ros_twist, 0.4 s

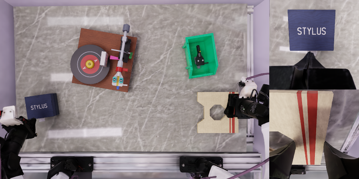R 260 -433 55, 10 0 -100, 0 -100 0, 56. L 233 428 123, 64 9 -77, 13 -99 0, 0. Camera 359 1 856, 0 1 -100, 0 -100 -1

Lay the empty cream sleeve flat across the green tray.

right_twist: {linear: {x: 0.072, y: 0.053, z: 0.126}, angular: {x: 0.02, y: -0.02, z: -0.57}}
right_gripper: {position: 0.016}
left_twist: {linear: {x: 0.000, y: 0.000, z: 0.000}, angular: {x: 0.00, y: 0.00, z: 0.00}}
left_gripper: {position: 0.000}
